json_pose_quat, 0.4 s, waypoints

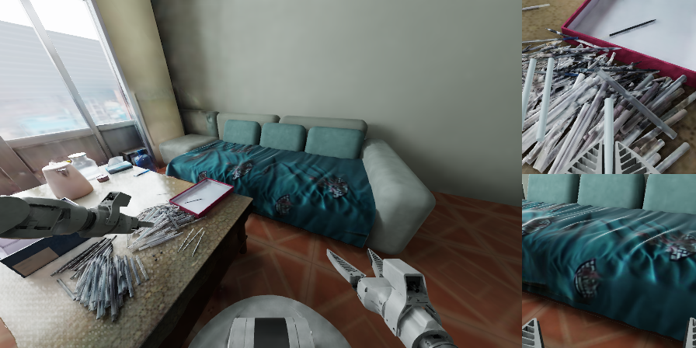R 333 -257 133, 93 0 -37, 0 -100 0, 119. L 491 499 93, 62 -5 -78, -7 -100 1, 7. Base. Camera 37 23 593, 87 0 -49, 0 -100 -1
{"right": {"position": [0.333, -0.257, 0.133], "rotation": [0.001, 0.829, -0.001, 0.559], "gripper": 0.119}, "left": {"position": [0.491, 0.499, 0.093], "rotation": [0.017, 0.943, -0.029, 0.332], "gripper": 0.007}, "base": [0.000, 0.000, 0.000]}

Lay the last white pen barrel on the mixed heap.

{"left": {"position": [0.547, 0.551, 0.080], "rotation": [0.008, 0.947, -0.009, 0.321], "gripper": 0.000}}
